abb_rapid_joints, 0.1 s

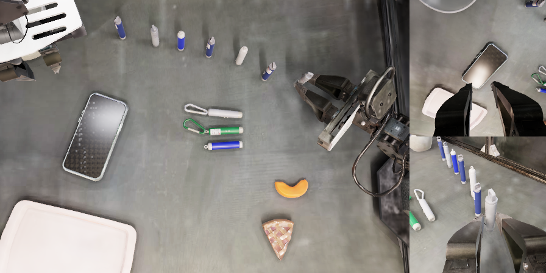R joints -37 13 81 2 -77 0, 199 -225 62, 60 74 -31, 78 -63 2, 12. L joints 31 -3 10 1 83 -83, 167 183 198, 0 2 -100, 37 -93 -1, 25. Camera -3 1 701, 16 -7 -98, 0 -100 7
T_ROB_R: MoveAbsJ [-36.8,13.5,80.8,2.0,-77.4,0.4], vmax, fine, tool0;
T_ROB_R: g_MoveTo 11.6;
T_ROB_L: MoveAbsJ [30.9,-3.0,9.8,1.2,83.4,-82.8], vmax, fine, tool0;
T_ROB_L: g_MoveTo 24.8;

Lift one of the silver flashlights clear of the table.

T_ROB_R: MoveAbsJ [-31.8,7.0,80.3,5.2,-72.0,-1.3], vmax, fine, tool0;
T_ROB_R: g_MoveTo 0.0;
T_ROB_L: g_MoveTo 26.2;
